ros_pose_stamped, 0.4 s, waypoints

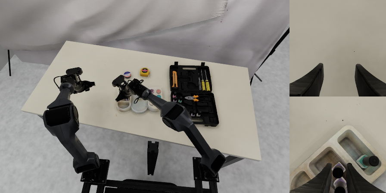R 424 157 68, 35 34 -87, 71 -70 1, 18. L 414 386 136, 36 9 -93, 24 -97 0, 39. Camera -132 15 962, 51 1 -86, 0 -100 -2
right_pose: {position: {x: 0.4243, y: 0.1567, z: 0.0677}, orientation: {x: -0.891, y: -0.376, z: -0.236, w: 0.094}}
right_gripper: {position: 0.0180}
left_pose: {position: {x: 0.4145, y: 0.3855, z: 0.1357}, orientation: {x: -0.975, y: -0.120, z: -0.188, w: 0.025}}
left_gripper: {position: 0.0394}

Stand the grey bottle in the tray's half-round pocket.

right_pose: {position: {x: 0.4154, y: 0.1277, z: 0.1118}, orientation: {x: -0.891, y: -0.376, z: -0.236, w: 0.096}}
right_gripper: {position: 0.0253}
left_pose: {position: {x: 0.4145, y: 0.3854, z: 0.1359}, orientation: {x: -0.975, y: -0.117, z: -0.185, w: 0.028}}
left_gripper: {position: 0.0399}
